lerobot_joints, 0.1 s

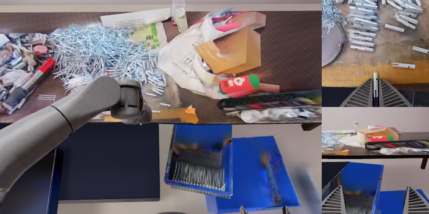R joints -128 4 8 -164 6 -17 5, 340 -263 340, 93 -2 -36, -2 -100 -1, 119. L joints -53 24 119 -66 -159 39 48, 677 122 298, 34 0 -94, 2 -100 1, 9. Camera 329 50 964, 52 -2 -86, -2 -100 1
{"right_j1.pos": -127.7, "right_j2.pos": 3.7, "right_j3.pos": 7.8, "right_j4.pos": -164.2, "right_j5.pos": 5.5, "right_j6.pos": -17.5, "right_j7.pos": 4.6, "right_grip.pos": 99, "left_j1.pos": -53.3, "left_j2.pos": 24.2, "left_j3.pos": 118.6, "left_j4.pos": -66.2, "left_j5.pos": -158.6, "left_j6.pos": 39.1, "left_j7.pos": 48.3, "left_grip.pos": 7}

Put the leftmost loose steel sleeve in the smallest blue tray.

{"right_j1.pos": -127.7, "right_j2.pos": 3.7, "right_j3.pos": 7.8, "right_j4.pos": -164.2, "right_j5.pos": 5.5, "right_j6.pos": -17.5, "right_j7.pos": 4.6, "right_grip.pos": 99, "left_j1.pos": -53.3, "left_j2.pos": 24.1, "left_j3.pos": 118.8, "left_j4.pos": -66.2, "left_j5.pos": -158.2, "left_j6.pos": 39.0, "left_j7.pos": 48.3, "left_grip.pos": 0}
